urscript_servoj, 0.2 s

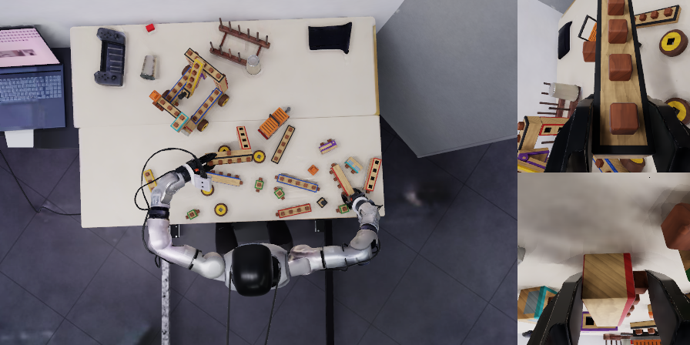R joints -36 -99 86 17 -99 10 -35, 198 -373 19, 45 21 -87, -42 91 0, 43. L joints -104 80 -106 19 -46 -40 -39, 356 117 221, 40 -78 -48, -67 11 -74, 31. Camera 240 -24 1505, 5 -1 -100, -9 -100 0
servoj([-0.6211, -1.7238, 1.5049, 0.2887, -1.7239, 0.1680, -0.6148]) # right
rq_move(124) # right
servoj([-1.8117, 1.3951, -1.8450, 0.3280, -0.7962, -0.6995, -0.6825]) # left
rq_move(159) # left

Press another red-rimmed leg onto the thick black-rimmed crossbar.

servoj([-0.6208, -1.7180, 1.5028, 0.2895, -1.7236, 0.1776, -0.6153]) # right
rq_move(255) # right
rq_move(255) # left
